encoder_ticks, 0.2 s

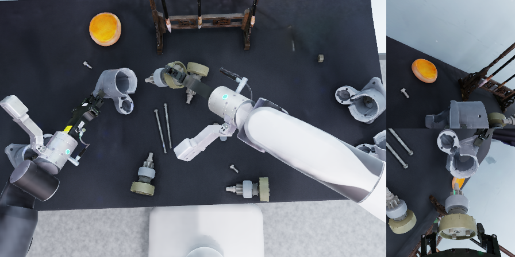R joints 68 31 -85 -90 -33 2 27, 528 81 181, 52 66 -54, 11 58 81, 63. L joints 8 44 8 -96 -78 16 -2, 498 301 101, 87 -32 -36, -5 -80 59, 20. Camera 294 10 868, 16 5 -99, 4 -100 -4
2825,2402,1077,1026,1677,2071,2350,63,2138,2544,2135,953,1162,2229,2021,20

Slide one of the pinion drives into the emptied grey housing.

2823,2387,1069,1042,1662,2061,2334,22,2137,2543,2134,956,1158,2230,2012,0
